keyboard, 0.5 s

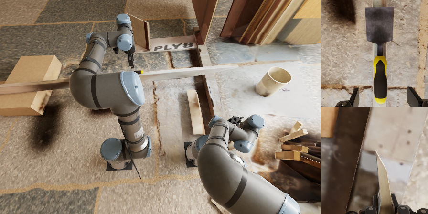R 471 966 296, 0 100 1, 95 0 31, 21. L -195 752 774, 0 100 0, -12 0 99, 69. Camera 1060, 0 87 49, 100 0 0

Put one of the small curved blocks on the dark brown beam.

R> r20 z40
